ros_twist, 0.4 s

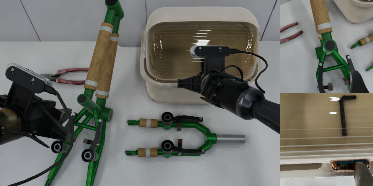R 462 -144 161, 61 -7 -79, -6 -100 4, 15. L 295 198 305, 62 -32 -72, -46 -89 0, 33. Camera -13 -8 852, 54 6 -84, 3 -100 -5

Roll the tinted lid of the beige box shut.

right_twist: {linear: {x: 0.000, y: 0.000, z: -0.037}, angular: {x: 0.01, y: -0.02, z: -0.01}}
right_gripper: {position: 0.014}
left_twist: {linear: {x: 0.000, y: 0.000, z: 0.000}, angular: {x: 0.00, y: 0.00, z: 0.00}}
left_gripper: {position: 0.034}
